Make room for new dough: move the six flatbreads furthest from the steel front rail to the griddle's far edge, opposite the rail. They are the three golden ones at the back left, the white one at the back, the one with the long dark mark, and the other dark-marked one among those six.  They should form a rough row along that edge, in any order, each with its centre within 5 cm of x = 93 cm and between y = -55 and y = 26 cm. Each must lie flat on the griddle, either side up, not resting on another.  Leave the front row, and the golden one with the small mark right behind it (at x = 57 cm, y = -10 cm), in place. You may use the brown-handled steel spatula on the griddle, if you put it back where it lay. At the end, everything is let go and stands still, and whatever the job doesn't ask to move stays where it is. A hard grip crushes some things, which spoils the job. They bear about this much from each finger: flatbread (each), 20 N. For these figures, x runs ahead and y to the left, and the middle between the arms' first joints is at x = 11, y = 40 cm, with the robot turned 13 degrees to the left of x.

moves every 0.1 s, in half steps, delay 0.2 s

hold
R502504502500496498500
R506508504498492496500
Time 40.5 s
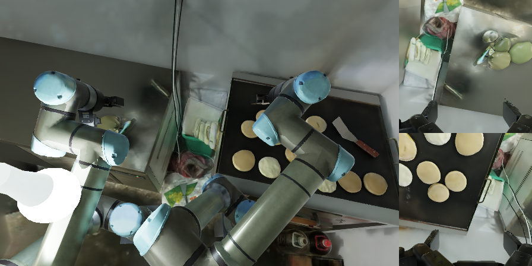C563 R563663365500587549400501499088 L416665363498588547400500497087

R510514509496488494500
R513518509496484492500
R513522511497480490500
R517528513497476488500
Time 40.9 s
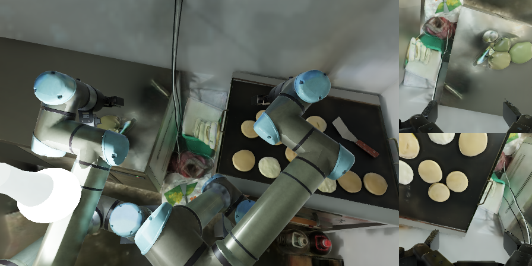C563 R564664366500588548400504494088 L416665363498588547400500497087

R517532517495472486500
R521536517493468484500
R521540517493466484500
R523544519493462484500
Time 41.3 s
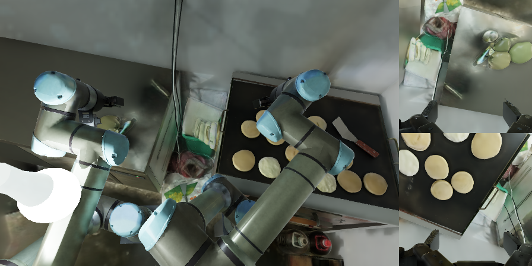C563 R567668368500588547403510480088 L416665363498588547400500497087

R521548519493458482500
R523552521491456479500
R523554519491454479500
R523558521491452481500
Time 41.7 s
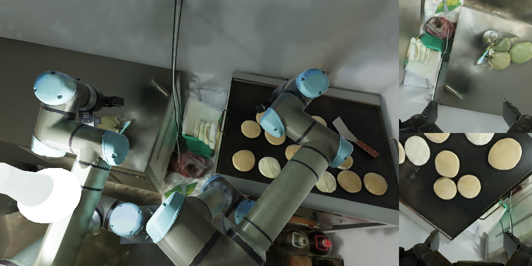C563 R571676372499591542412519457088 L416665363498588547400500497087

R521562519491448481500
R521566519491446479500
R519566519491444479500
R519570519491442479500
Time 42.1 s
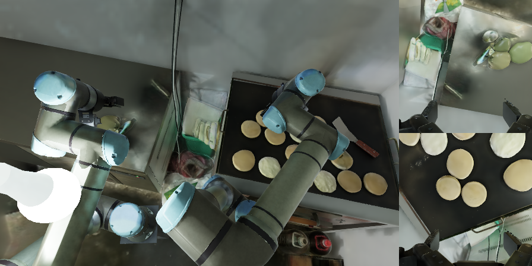C563 R576688376498593536436527428088 L416665363498588547400500497087

R517572517491442481500
R515574515491440481500
R513574513491440481500
R511576513489438481500
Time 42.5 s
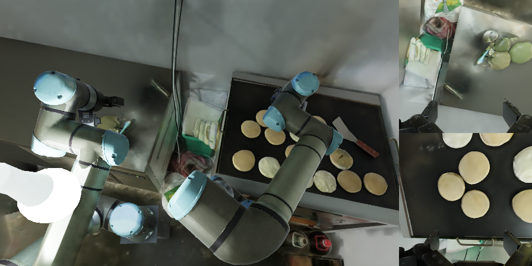C563 R579701379498595531470529409088 L416665363498588547400500497087

R511578511489438483500
R510578509489436485500
R508578504491436485500
R504576504491436487500
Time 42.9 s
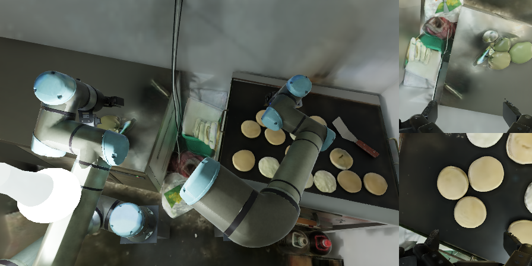C563 R581715382498597524512524404088 L416665363498588547400500497087

R502576502491438487500
R500574500491440489500
R500572498493440490500
R498570498492440492500
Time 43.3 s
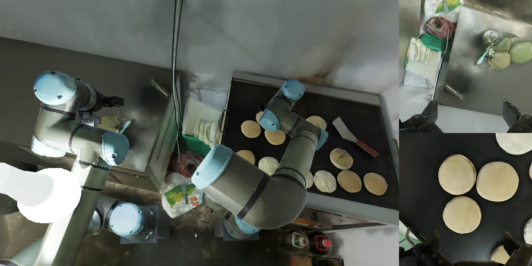C563 R582729382498599517551516415088 L416665363498588547400500497087

R498568496492442492500
R496566494490444491500
R496564492490446493500
R494560492492448496500
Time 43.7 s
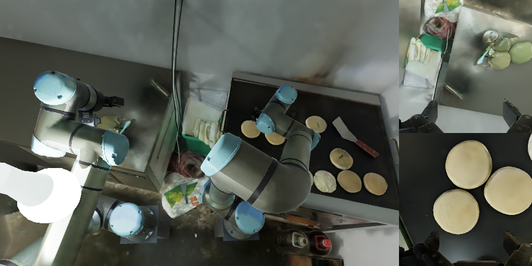C563 R582740382498599512577509437088 L416665363498588547400500497087

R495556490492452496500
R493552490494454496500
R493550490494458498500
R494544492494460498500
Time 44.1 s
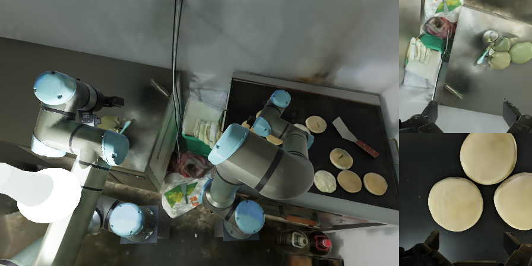C563 R581752380499600506595503469088 L416665363498588547400500497087

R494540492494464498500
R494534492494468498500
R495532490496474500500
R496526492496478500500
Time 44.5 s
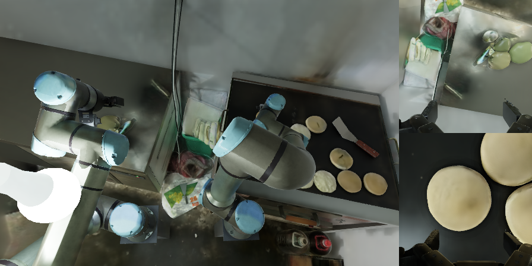C563 R580760379500600503600500493088 L416665363498588547400500497087

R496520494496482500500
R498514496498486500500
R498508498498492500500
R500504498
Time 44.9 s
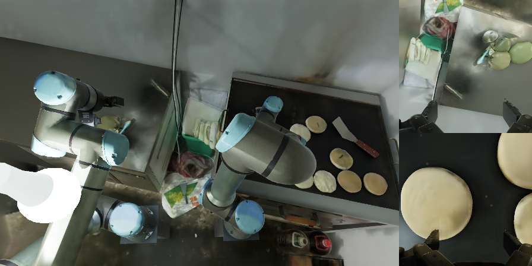C563 R579764378500600500600500507088 L416665363498588547400500497087

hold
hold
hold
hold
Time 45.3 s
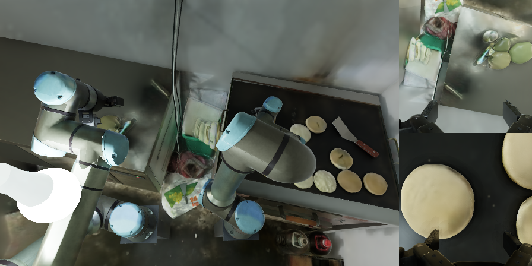C563 R579765377500600500600500510088 L416665363498588547400500497087

R474504492
R425508473
R406510464
R441506476
R482502493
hold
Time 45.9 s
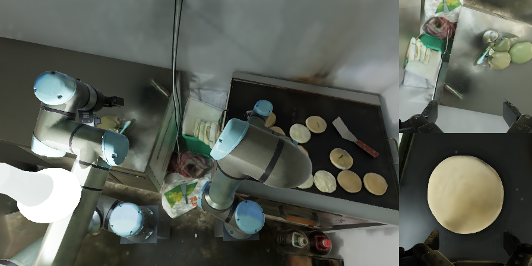C563 R568767373500600499600500510088 L416665363498588547400500497087

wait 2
R500512500
R500524500
R500534500
R500522500
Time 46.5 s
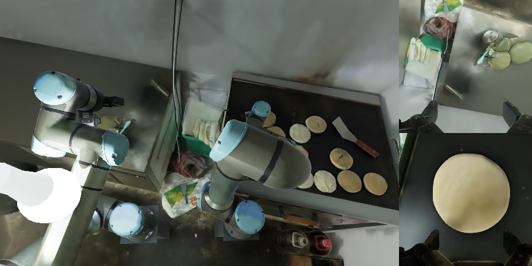C563 R567767373500600500600500510087 L416665363498588547400500497087

R500514502
R500510506
R499508514
R499502522
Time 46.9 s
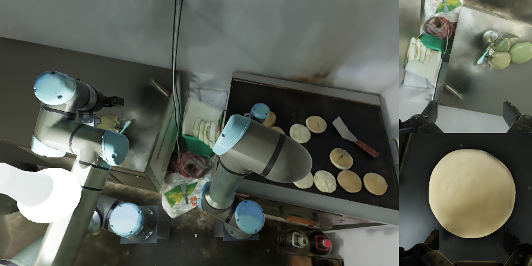C563 R567772373500600499600500510087 L416665363498588547400500497087

R496500530502502500500
R494500532500506500500
R494500534500508500500
R496500532500508500500
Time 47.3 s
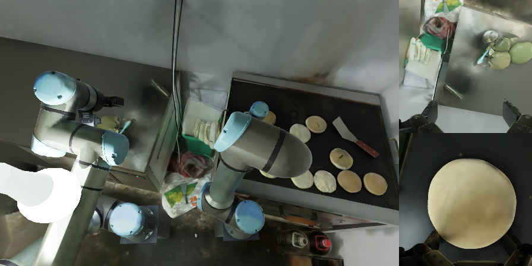C563 R566772377500600500600500509087 L416665363498588547400500497087

R498502532500506500500
R498500532500508500500
R496500534500508500500
R496500532500508500500
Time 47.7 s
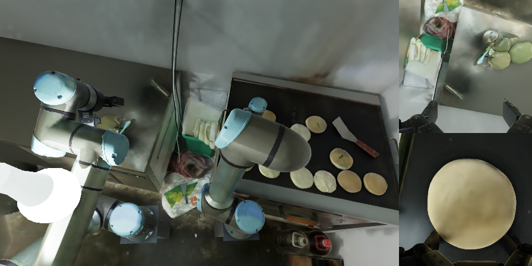C563 R566772383500600500600500504087 L416665363498588547400500497087

R496502534
R498500532500506500500
R498500532500506500500
R500500532500508500500
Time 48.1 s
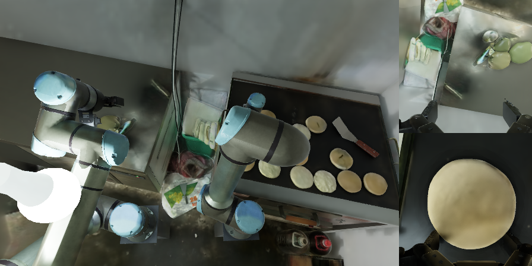C563 R565772389500600500600500499087 L416665363498588547400500497087

R500502532
R500502532500504500500
R500500532500504500500
R500500534
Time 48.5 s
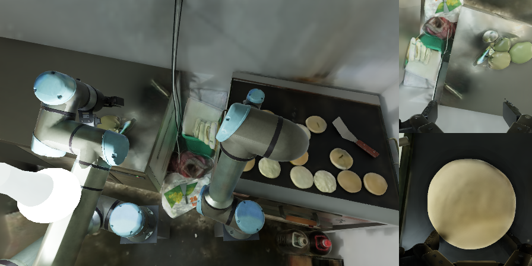C563 R565772394500600500600500496087 L416665363498588547400500497087

R500500534500504500500
R500502532
R500500532500504500500
R500500532500504500500
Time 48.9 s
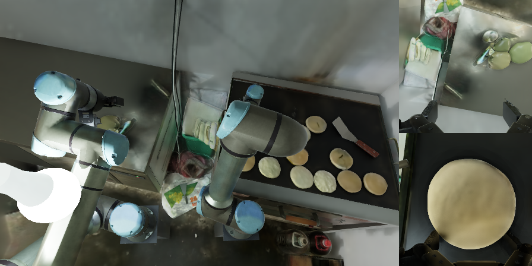C563 R565772401500600500600500493087 L416665363498588547400500497087

R502500532
R502502532
R502502532500502500500
R502500532
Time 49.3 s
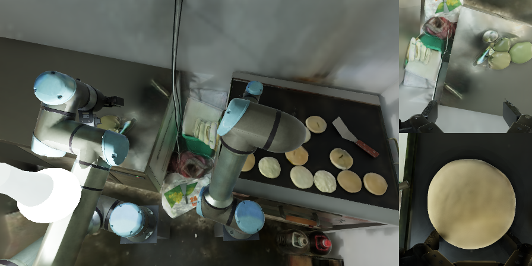C563 R566772406500600500600500491087 L416665363498588547400500497087

R502500532
R502500532498502500500
R502502532
R504502532
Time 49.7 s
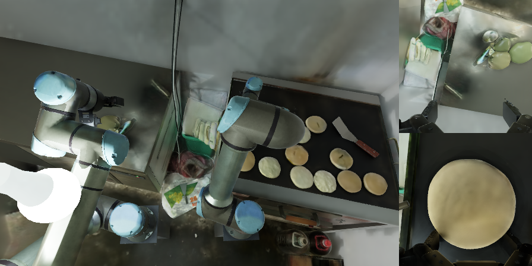C563 R566772412500600500599500490087 L416665363498588547400500497087

R504502532
R502500532
R502500532
R502500532
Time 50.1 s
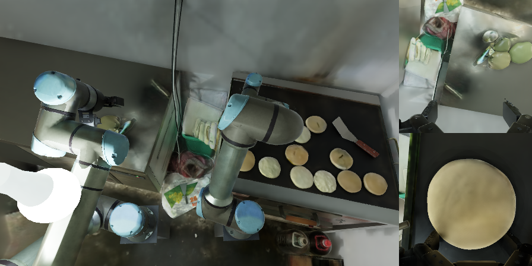C563 R567772418500600500599500489087 L416665363498588547400500497087

R504502532
R504502530
R502502526
R503500524
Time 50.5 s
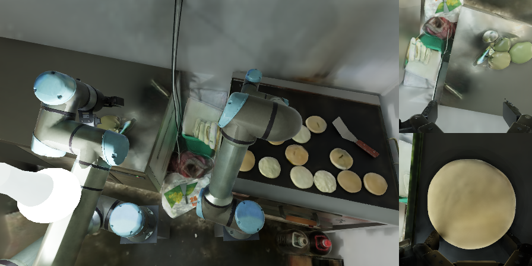C563 R567772423500600500599500489087 L416665363498588547400500497087

R503500522
R501502516500498500500
R501502512
R501502512
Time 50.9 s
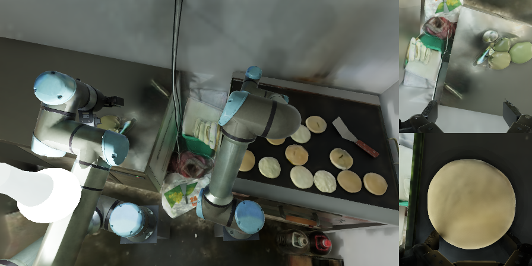C563 R568772428500600500599500489087 L416665363498588547400500497087

R501500516
R501502514
R501500514
R501502512
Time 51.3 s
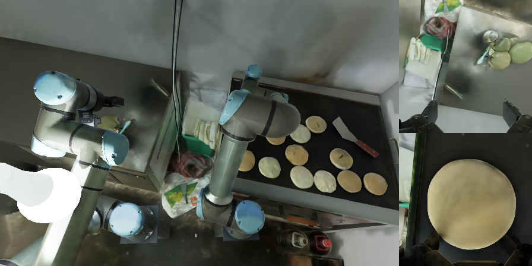C563 R568772431500600500600500490087 L416665363498588547400500497087

R499500510500498500500
R500502508
R502500508
R502502508
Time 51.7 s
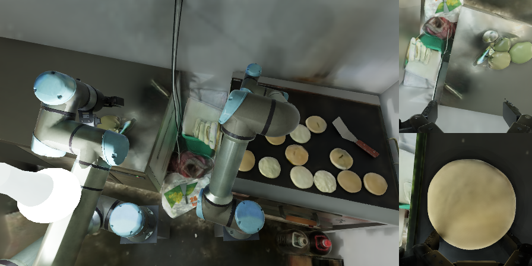C563 R568772433500600500600500490087 L416665363498588547400500497087

R500502508
R500502506
R500500506
R500500504
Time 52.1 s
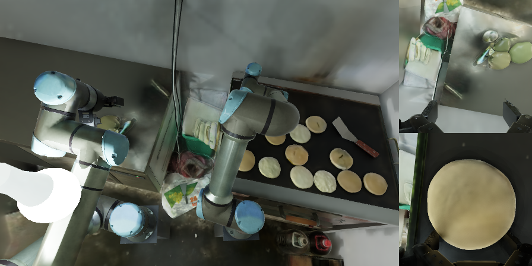C563 R568772434500600500600500491087 L416665363498588547400500497087

R500500506
R500502506
R502502506
R502502506
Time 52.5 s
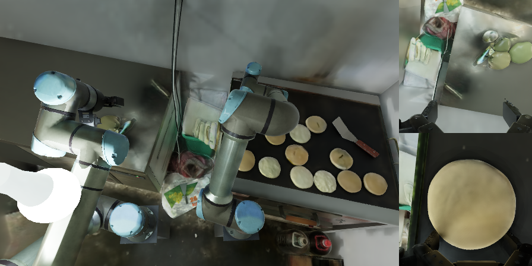C563 R568772435500600500600500491087 L416665363498588547400500497087

R500502506
R500502506
R500500504500498500500
R502500506
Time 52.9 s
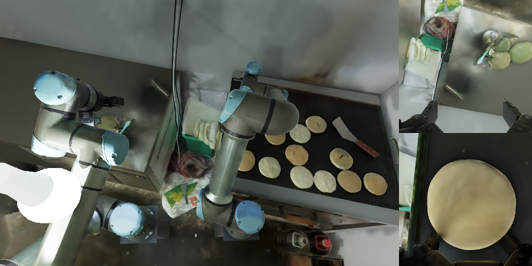C563 R569772436500600500600500491087 L416665363498588547400500497087

hold
hold
hold
hold
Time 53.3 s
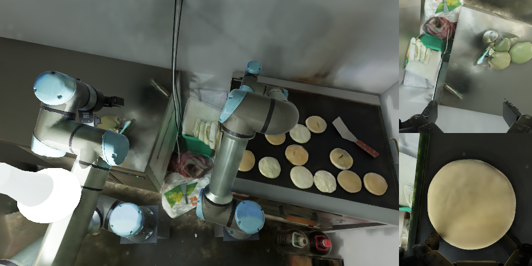C563 R569772437500600500600500492087 L416665363498588547400500497087

R500502506
R501500512
R501500518500498500500
R501500514
R501500510
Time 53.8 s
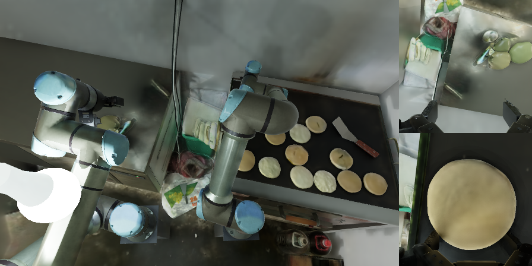C563 R569772438500600500600500492087 L416665363498588547400500497087

R502500506
R502498504
R500496502
R500486498
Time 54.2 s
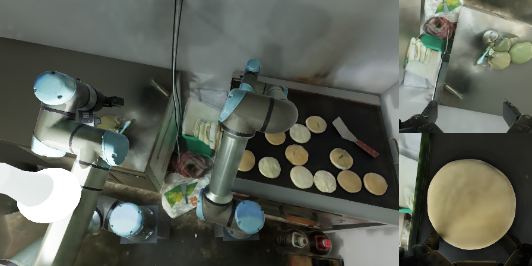C563 R569772440500600500600500493087 L416665363498588547400500497087

R500474496
R500464494
R500470494
R500484496
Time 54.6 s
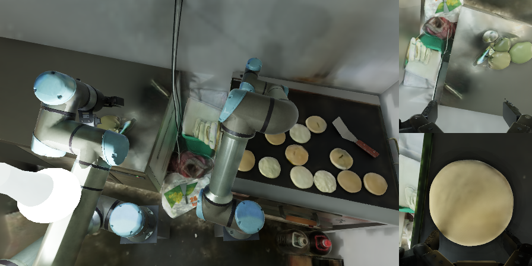C563 R569770440500600500600500493087 L416665363498588547400500497087

R500494498
hold
hold
hold
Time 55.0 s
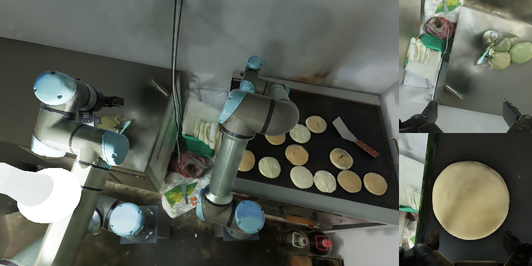C563 R569767439500600500600500493087 L416665363498588547400500497087

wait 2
R508500494500498500500
R529500480500494500500
R559498457500486500500
R584498433500480500500
R601496414500476500500
R606498398500474500500
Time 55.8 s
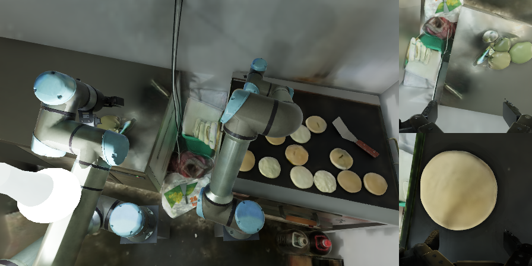C563 R576767434500600500600500498087 L416665363498588547400500497087

R603498390502472500500
R593500387502472500500
R581500393500472500500
R564500406500476500500
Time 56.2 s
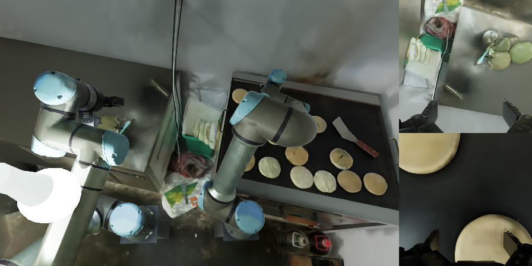C563 R595766415500600500599500515087 L416665363498588547400500497087

R547500425500482500500
R527500454500490500500
R511500481
R502500496
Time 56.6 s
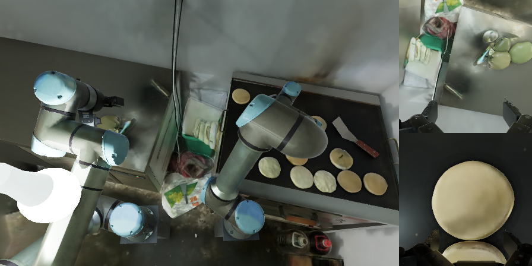C563 R605767399500600500596500528087 L416665363498588547400500497087

hold
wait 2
R502512500
R502524500
R502536500
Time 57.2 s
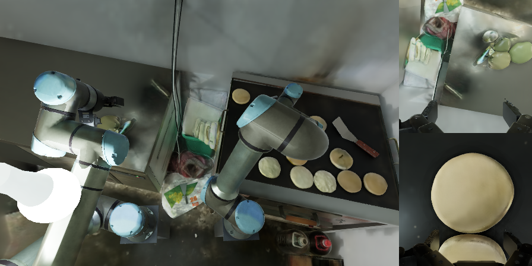C563 R607767397500600500595500530087 L416665363498588547400500497087

R500524500
R500516502
R498512504
R495510514
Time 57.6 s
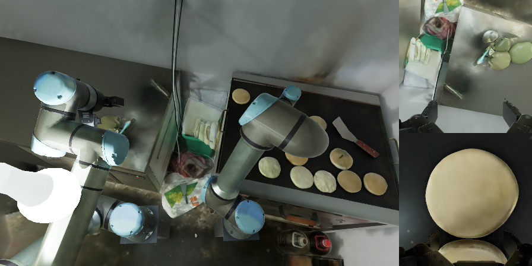C563 R607771397500600500595500530087 L416665363498588547400500497087

R493504522
R492500530500504500500
R492502530500508500500
R492502534500512500500
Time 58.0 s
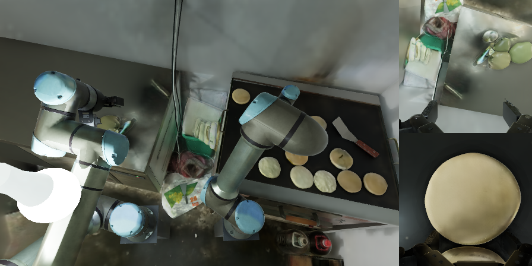C563 R606772399500600500596500530087 L416665363498588547400500497087

R492502532500510500500
R494502532500510500500
R494502532500510500500
R494502534500512500500
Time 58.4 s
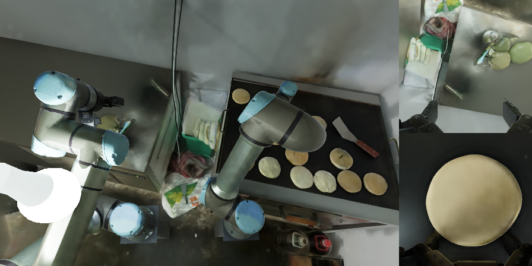C563 R605772405500600500597500523087 L416665363498588547400500497087

R494502532500510502500
R494502530500510502500
R494502532500510500500
R494502534500510500500
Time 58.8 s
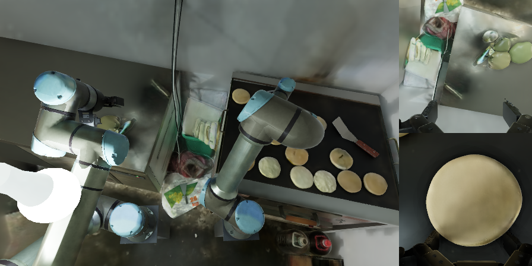C563 R604772411500600500599500517087 L416665363498588547400500497087

R496502532500510500500
R496502532500510500500
R494502534500510500500
R496502534498510500500
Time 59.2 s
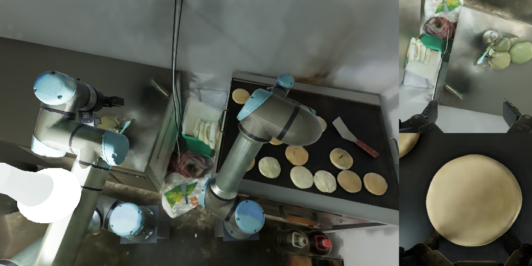C563 R604772416500600500599500511087 L416665363498588547400500497087

R496502532500510502500
R496502532500506500500
R496502532
R498502534
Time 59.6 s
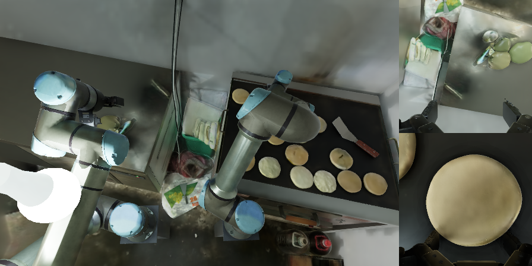C563 R603772422500600500600500504087 L416665363498588547400500497087

R498502532500502502500
R500502532500498502500
R500502532500494500500
R500502532498490500500
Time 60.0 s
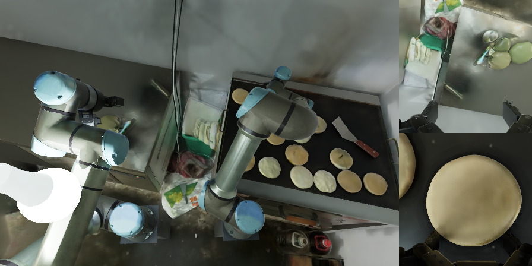C563 R603772428500600500600500503087 L416665363498588547400500497087

R500504528498492500500
R501504522500494500500
R499504518500494500500
R499502520500494500500
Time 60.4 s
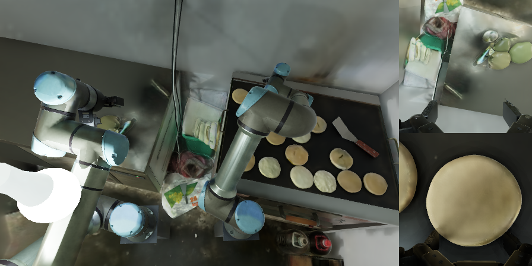C563 R603772434500600500600500508087 L416665363498588547400500497087

R499502520500494500500
R499502518500494500500
R497502516
R497502514500496502500
